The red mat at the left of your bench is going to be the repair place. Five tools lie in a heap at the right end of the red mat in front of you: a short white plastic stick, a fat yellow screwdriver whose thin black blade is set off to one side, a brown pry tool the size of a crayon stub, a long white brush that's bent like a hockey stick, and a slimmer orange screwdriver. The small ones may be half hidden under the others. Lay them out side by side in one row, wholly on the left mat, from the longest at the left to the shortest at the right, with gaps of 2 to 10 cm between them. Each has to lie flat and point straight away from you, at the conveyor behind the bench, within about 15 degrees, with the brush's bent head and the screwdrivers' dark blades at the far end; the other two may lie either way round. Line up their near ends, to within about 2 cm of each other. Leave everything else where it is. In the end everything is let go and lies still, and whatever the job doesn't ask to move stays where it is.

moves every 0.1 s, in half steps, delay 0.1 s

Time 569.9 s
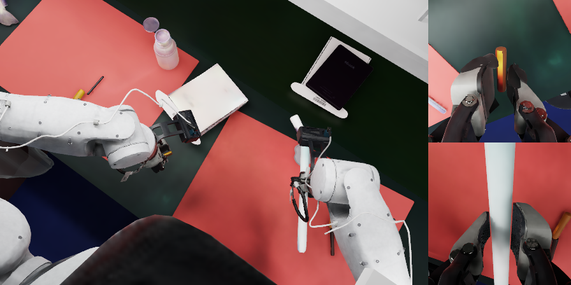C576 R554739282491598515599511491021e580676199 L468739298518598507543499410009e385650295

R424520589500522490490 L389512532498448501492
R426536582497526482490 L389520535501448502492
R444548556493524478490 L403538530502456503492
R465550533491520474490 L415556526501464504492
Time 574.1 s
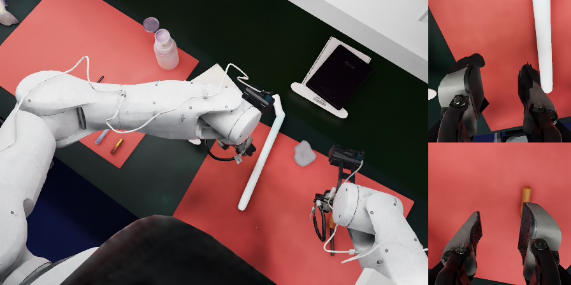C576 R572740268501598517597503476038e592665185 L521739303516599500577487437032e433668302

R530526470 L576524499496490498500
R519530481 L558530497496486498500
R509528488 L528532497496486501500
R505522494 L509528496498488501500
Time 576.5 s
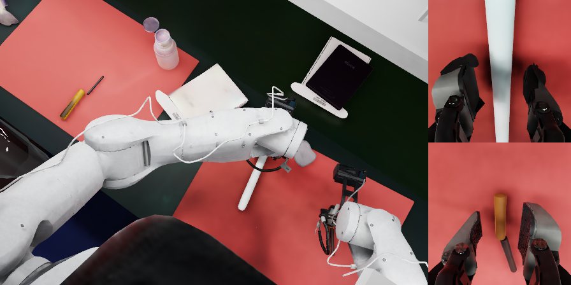C576 R578757262503598517597502475038e590670180 L537756305506599509591499458042e458678286

R498506501 L499508498
hold
hold
hold
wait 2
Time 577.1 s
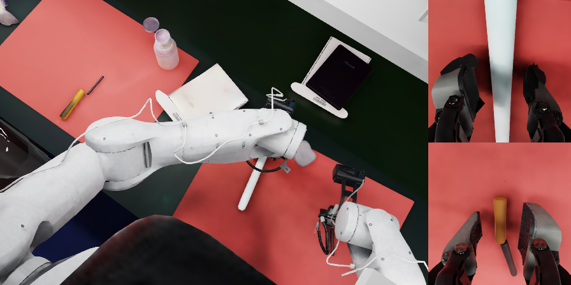C576 R578758262503598517597502475038e590670180 L537757305506599509591499458042e458679286

hold
hold
R500500500500500500462 L500500500501500502460
R500500500500500500462 L500500500501500502460
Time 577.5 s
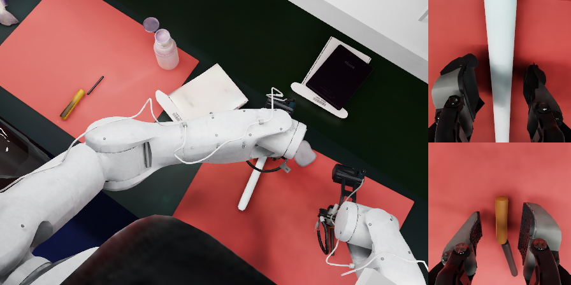C576 R578758262503598517597502476024e590670180 L537757305506599509591499459030e458679286

R502502499500500500476 L499500498500500500471
R500500500500500500489 L500500500500500500479
R500500500500500500489 L498500501500500500479
R500500500500500500489 L498500501501500502479
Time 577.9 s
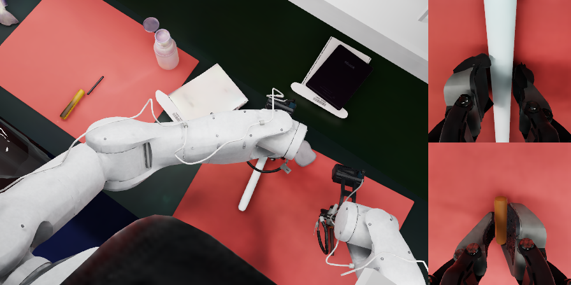C576 R578758262503598517597502476011e590670180 L537757304506599509591499458021e458678286

R500490500 L501480502499504496490
R500480500 L501460502497508492490
R503464500 L490434510496514488490
R506456501 L480414517495518486490
R493446508502492499490 L449410535497514490490
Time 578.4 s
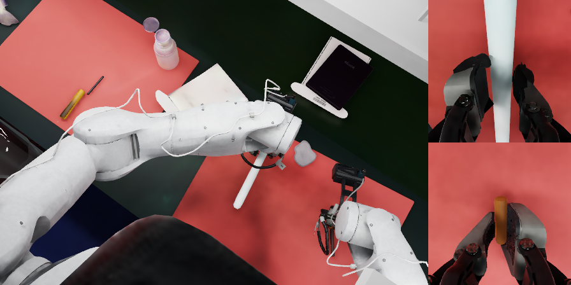C576 R577753262502599517597502476011e591668180 L534746305512599504586491450021e449676292

R480442510502486499490 L426412547500510493490
R466448515502476499490 L407428556502506496490
R457458516502468499490 L403440557504504499490
R447470519500466500490 L396450557504502502490
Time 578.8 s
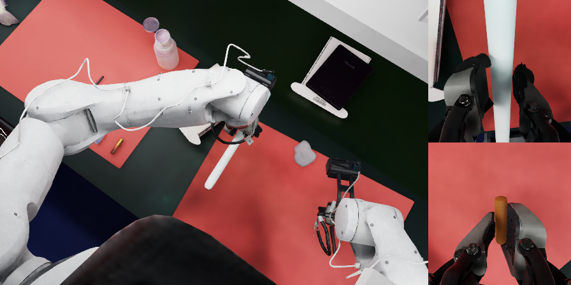C576 R572744264500598517599501489011e592665181 L518733313515599503584489446021e432670301

R445478520500466500490 L395452560505500504490e406442527
R445484520500466500490 L393456561505498504490e407436522
R445486520500466500490 L393456564506500505490
R444490519502466499490 L391458561506500505490
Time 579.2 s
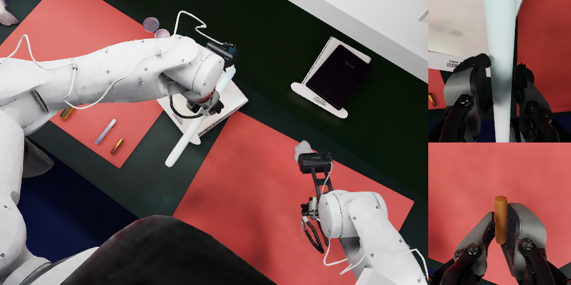C576 R561740268496599517599502514011e592664187 L496724325512599504584493446021e413660305

R446492518502466499490e496486538 L392456560505500504490
R446496518500466500490e495484541 L390462559
R448494521500466500490 L389466562504500502490e425440483
R447496519500466500490 L387472563505500504490e431438481
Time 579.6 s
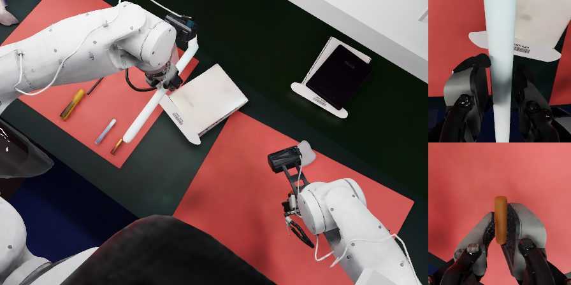C576 R549739272491598515591502541011e590663196 L471716338509599506583496445021e395650302

R447498519500466500490 L385474563505500504490
R447500519500466500490 L385482563502502503490
R447502519502466499490e483486545 L385486563
R449504518502466499490e482484546 L385490563501502502490
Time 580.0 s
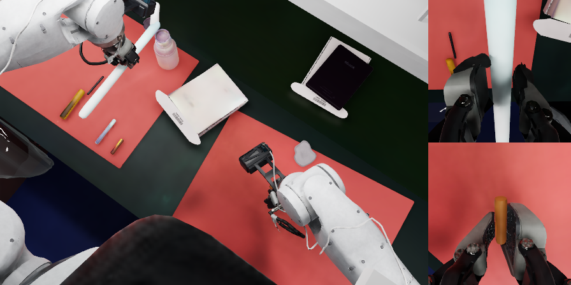C576 R539739275488598513580502560011e587663203 L450712349508599508582498442021e384641298

R450504520499466498490 L383494564
R448508521500468500490 L385510563503502500490
R447512519502466499490 L386524561503504500490
R450518517500468500490 L396556552
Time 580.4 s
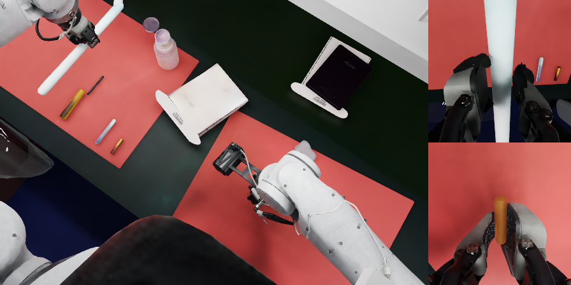C576 R527742279485598509559502580011e581662213 L424714363508599508579499438021e379639294

R452522516500470500490 L409582545498500501490
R461534514500476500490 L437608526
R466542511500480500490 L460620517
R479544505499488498490 L481616504
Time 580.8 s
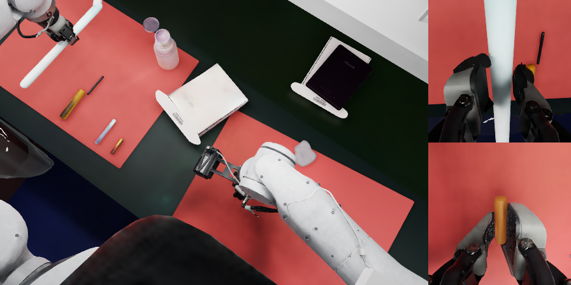C576 R518748283483598507543501590011e575664218 L411734371508599508578499438021e383644296

R488542501500494500490 L489606498
R496536501 L496588498
R499530498 L498574497
R499522498 L499550498
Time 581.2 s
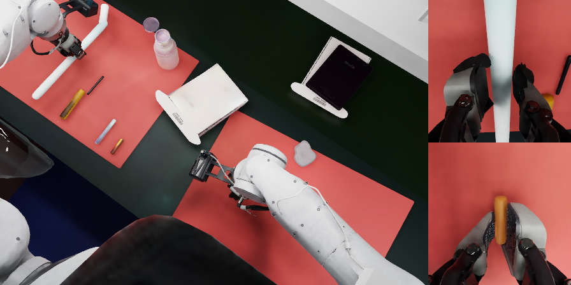C576 R517755283483598506541501591011e572667220 L410753371508599508579499438021e389652298

R499516498 L499534498
R499508498 L498516501
R498502501 L500506500
hold
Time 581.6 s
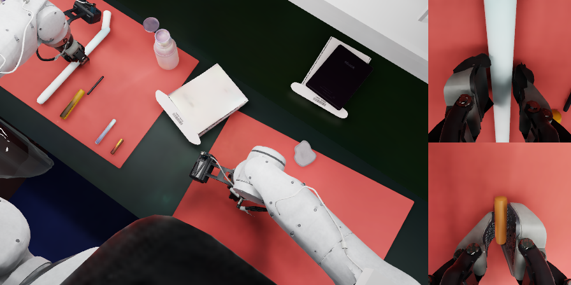C576 R517758283483598506541502591011e571668220 L410757370508599508579499439021e392655299

hold
hold
hold
R498498501500500500521 L500500500500502500518
R500498500500500500521 L500500500500502500518
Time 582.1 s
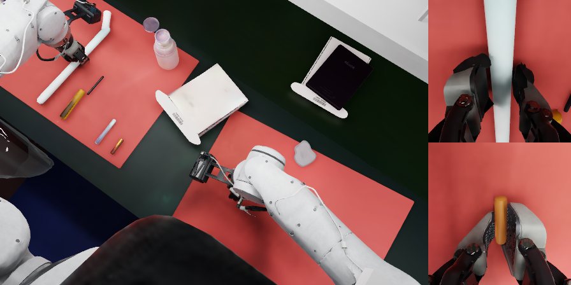C576 R517758283483598506541502591013e571668220 L410757370508599508579499438022e392656299

R500498500500500500516 L501500502502500499515
hold
hold
hold
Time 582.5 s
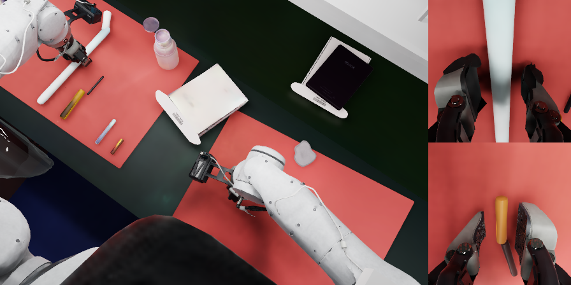C576 R517757283483598506541502591030e571668220 L410757370508599508578499438038e391655299

hold
R500490500 L500480500
R500480500 L500460500
R504470502 L514434492500504500500
R506462501 L530418480502510499500
R515454497500504500500 L564424458503522498500
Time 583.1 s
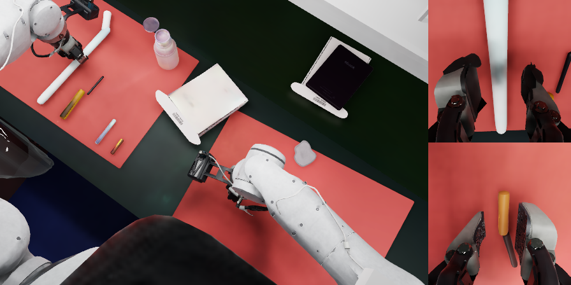C576 R516753283483598505540502591030e572666220 L411748368507599507577499437038e387650297

R523448491500506500500 L585438437503530498500
R541452482502512499500 L603460421500536497500
R553456474503516500500 L602472420502536499500
R564468465500520500500 L605480417500536497500
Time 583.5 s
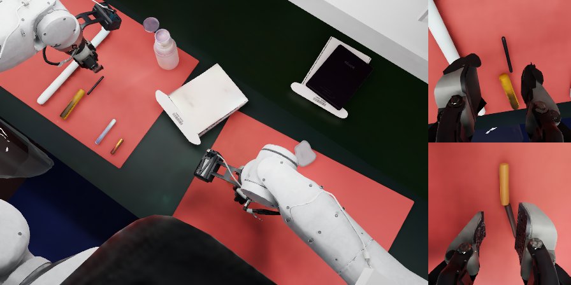C576 R523742279483598507547502588030e580661214 L430736353510599507560500420038e380643294

R567474463500522500500 L603486417500536497500
R568482460501522502500 L603492417500536497500
R569488459501522502500 L608494413500538497500e518532507
R569492459501522502500 L606496414500538497500e526542511
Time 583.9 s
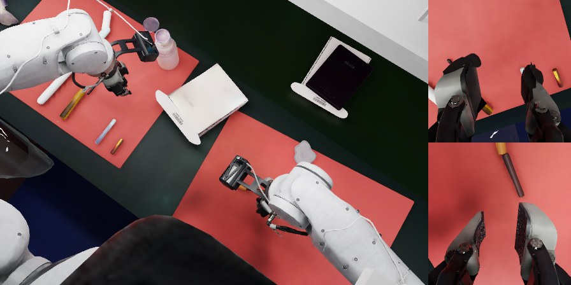C576 R537738270484598510560502580030e589658202 L451734337512599505537500407038e382645295

R569494459501522502500 L609500412499536496500
R569494459500522500500 L606502414499534496500
R569496459500524500500 L608502413499536496500
R569496459503524500500 L606506414500536497500
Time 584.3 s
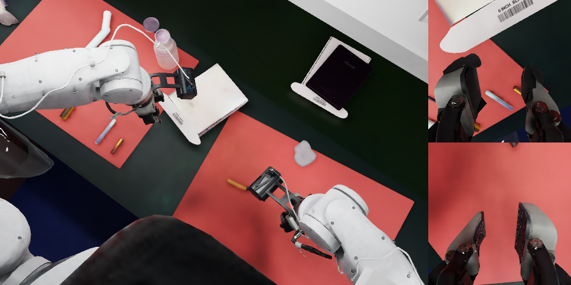C576 R549737263485598512571502571030e594656189 L469734322515599502516499401038e389653298

R569496459503522500500 L606508414499536496500
R565496460500520500500 L606508414499536496500
R562498462500520500500 L604508416500536497500
R555498467501520502500 L604510416499536498500
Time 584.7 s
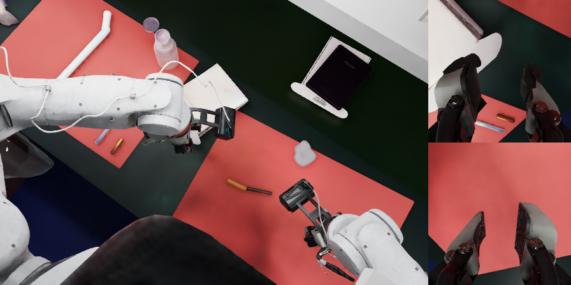C576 R564736254487598516581501558030e597653174 L493736302517599498486500401038e406663301

R552498469501518502500 L601514418499536498500
R544498472500514500500 L593518427499532498500e596514509
R538498474500512500500 L581522435499528498500e589504506
R530498480501510502500 L560530453502520499500
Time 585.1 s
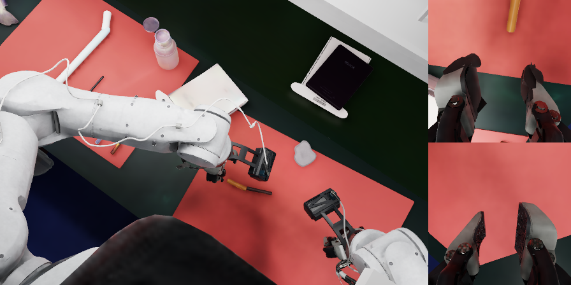C576 R572735249488598517587502550030e598651166 L510739288517598493466499406038e422668302

R527500483500510500500 L545536464502514499500
R521500487500508500500 L521536482500508500500
R516500491 L507532492e514494502
R509500496 L498520501e508490507
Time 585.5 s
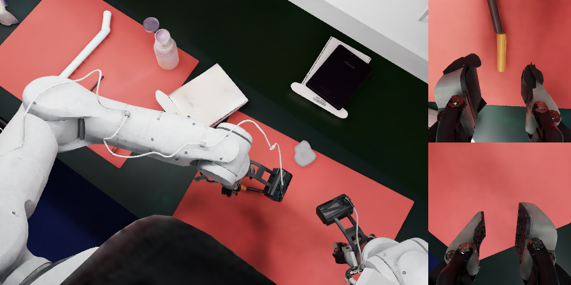C576 R577735246489598518589502545030e597650162 L518746282517598492458500409038e432670301

R505500496 L500504503
Re498508494
hold
hold
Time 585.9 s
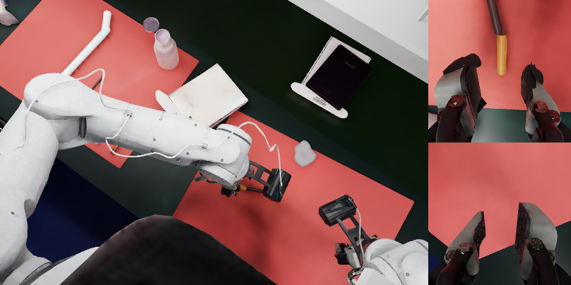C576 R577735246489598518590502545030e597650161 L518747283517598492457500410038e433669302

hold
hold
hold
hold
hold
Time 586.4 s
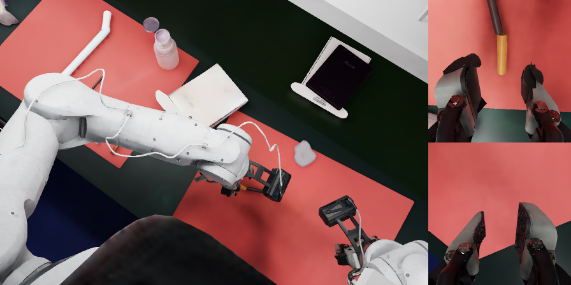C576 R577735245489598518590502544030e597650161 L518747283517598492458500409038e433669302

hold
L502516499
L502530499
L498542497498502501500
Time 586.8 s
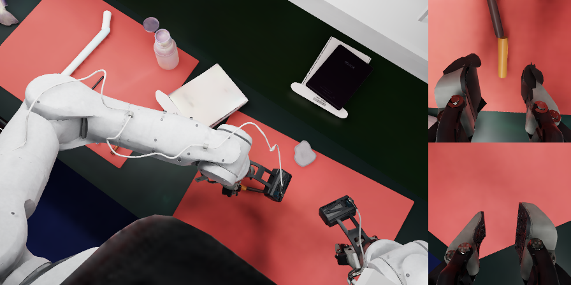C576 R577735245489598518590502544030e597650161 L518750282517598492458500409038e433670301

L496544498
L496536501
L497526500
L500514500
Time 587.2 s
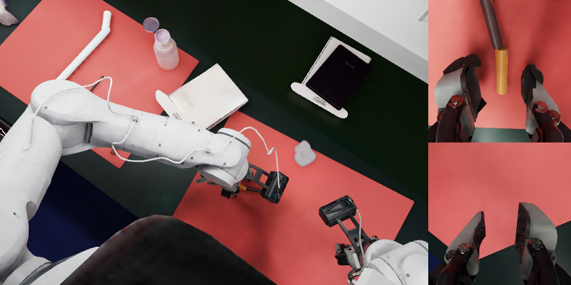C576 R577735245489598518590502544030e597650161 L518756282517598491457499410038e434672300

L499506498
hold
hold
L498502501500500500462
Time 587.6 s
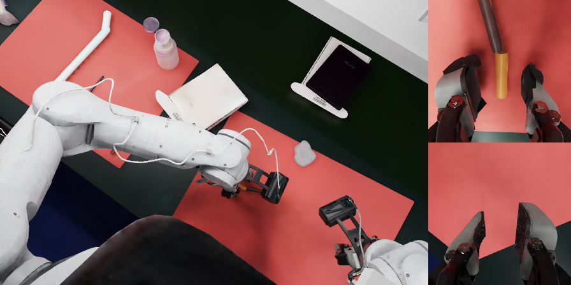C576 R577735245489598518590502544030e597650161 L518757282517598491457499410038e434672300

L498502501500500500462
L497502500500500500476
L499500498501500502489
L499500498500500500489
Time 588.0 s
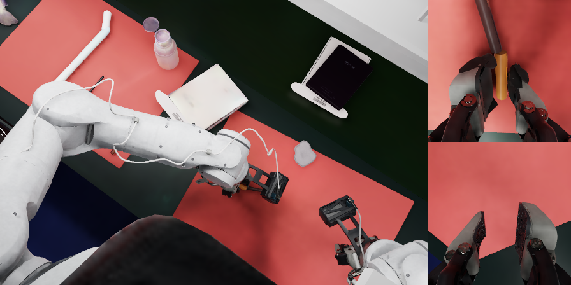C576 R577735245489598518590502544030e597650161 L518757282517598491457499410012e434672300

L500500500500500500489
L498480501
L498460501
L490432510502494499490
